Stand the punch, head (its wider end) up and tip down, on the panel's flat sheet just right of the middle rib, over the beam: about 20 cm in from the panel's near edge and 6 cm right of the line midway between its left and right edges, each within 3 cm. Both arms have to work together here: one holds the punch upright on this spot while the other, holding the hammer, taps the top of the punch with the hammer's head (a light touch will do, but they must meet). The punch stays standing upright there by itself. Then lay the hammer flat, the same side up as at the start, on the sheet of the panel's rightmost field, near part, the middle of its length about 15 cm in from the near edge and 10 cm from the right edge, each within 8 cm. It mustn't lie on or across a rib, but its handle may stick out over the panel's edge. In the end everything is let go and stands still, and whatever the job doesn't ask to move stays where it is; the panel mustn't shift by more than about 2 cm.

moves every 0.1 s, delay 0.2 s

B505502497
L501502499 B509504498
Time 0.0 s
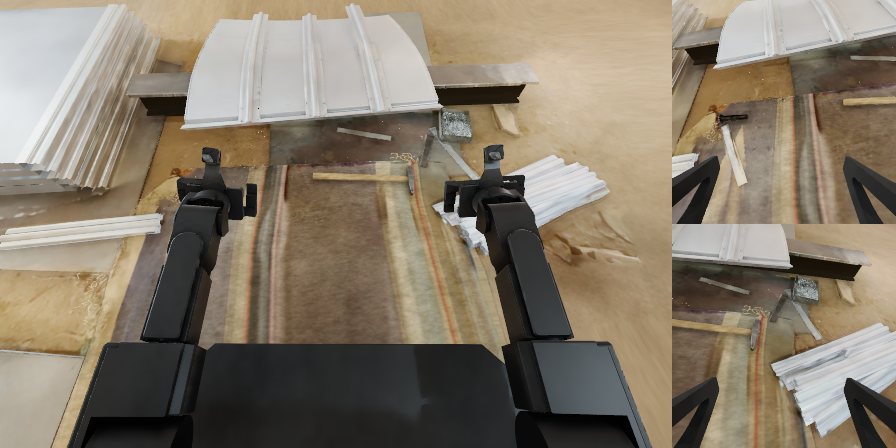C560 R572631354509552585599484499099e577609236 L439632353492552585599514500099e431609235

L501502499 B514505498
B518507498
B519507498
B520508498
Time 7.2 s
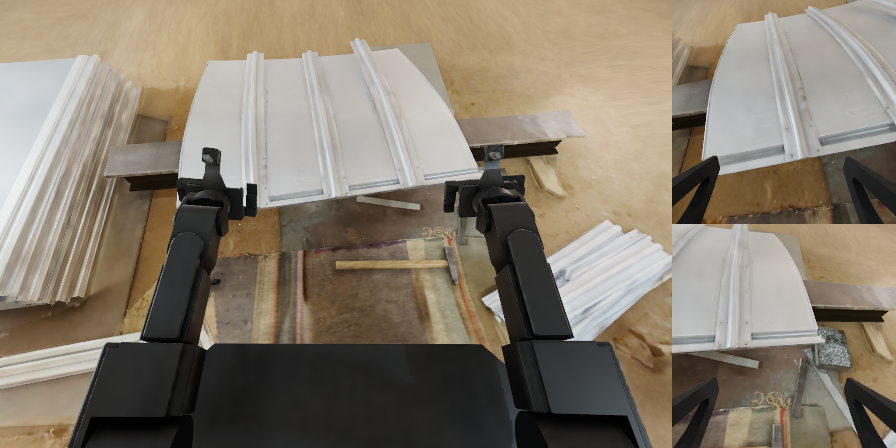C560 R572631354509552585599484499099e577609236 L439632353492552585599514500099e431609235

B519507498
B520507498
B520507498
B520508498
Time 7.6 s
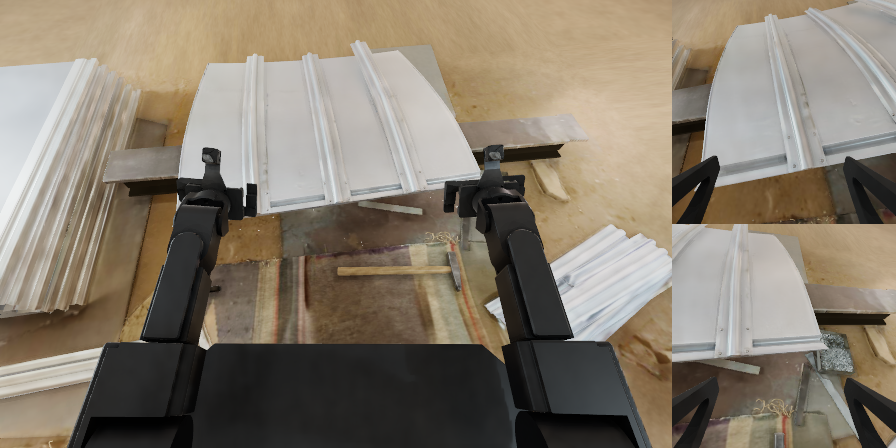C560 R572631354509552585599484499099e577609236 L439632353492552585599514500099e431609235

B519508498
B519508498
B519508498
B519508498
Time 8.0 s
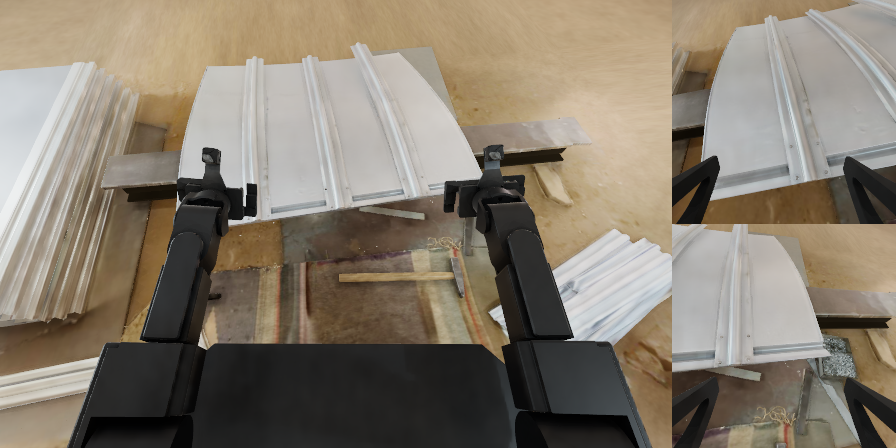C560 R572631354509552585599484499099e577609236 L439632353492552585599514500099e431609235

B519508498
B519508498
B519507498
B519507498
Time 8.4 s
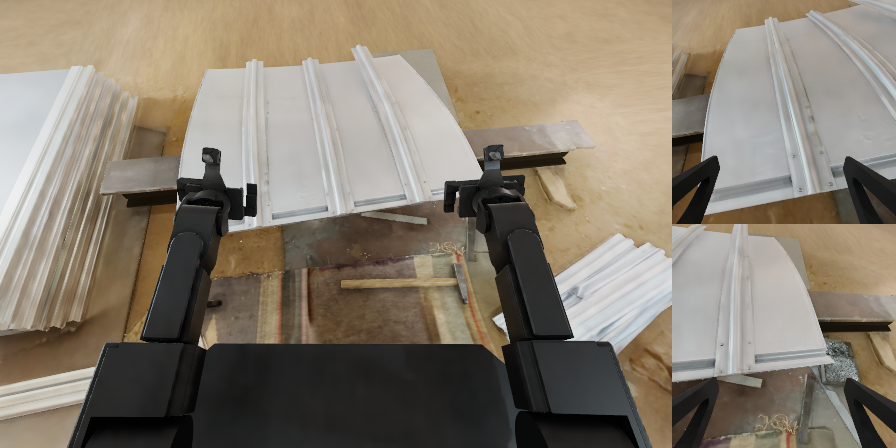C560 R572631354509552585599484499099e577609236 L439632353492552585599514500099e431609235

B519507498
B515506499
B510504499
B506503499
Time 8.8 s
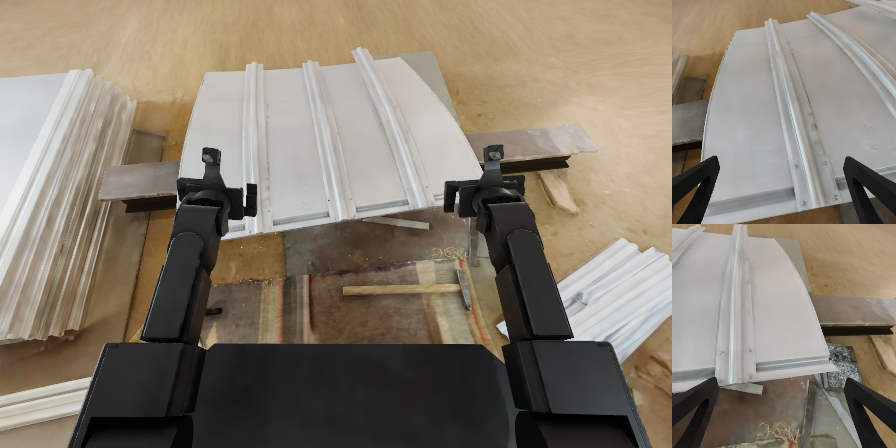C560 R572631354509552585599484499099e577609235 L439632353492552585599514500099e432609235

hold
hold
hold
hold
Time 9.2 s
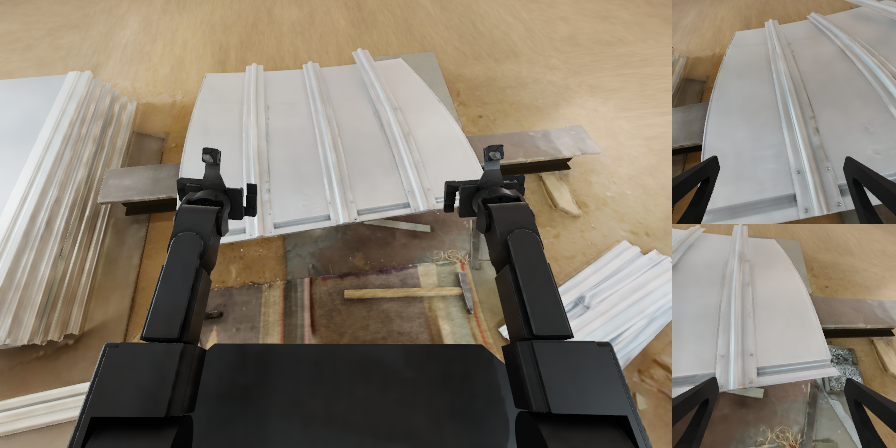C560 R572631354509552585599484499099e577609235 L439632353492552585599514500099e432609235

R501515499498501503494 L497506494498495497500
R502530498495501505494 L493512489495491493500
R503538496493502506500 L493515487494490492500
R504539496491505509494 L494518483493488491494
R503537497489507512494 L492520481492486489494
R501536499488509514491 L492520480492485487492
